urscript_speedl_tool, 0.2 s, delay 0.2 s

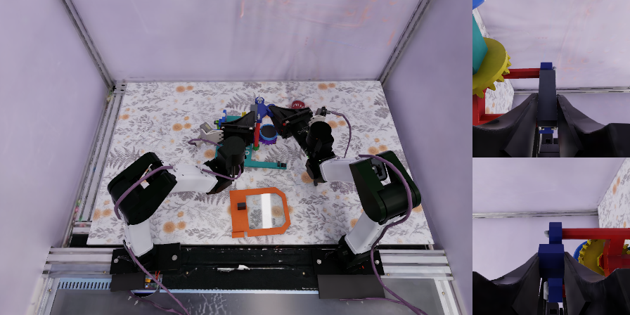R 109 739 613, -44 -2 90, -4 100 0, 24. L 32 739 588, 6 1 100, 3 -100 1, 18. Camera 965, -1 86 51, 100 1 0

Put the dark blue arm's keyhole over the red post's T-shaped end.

speedl(in_tool([0.000, 0.000, 0.000, 0.00, 0.00, 0.00]), a=5) # right
rq_move(255) # right
speedl(in_tool([0.002, 0.004, 0.013, 0.00, 0.00, 0.00]), a=5) # left
rq_move(255) # left
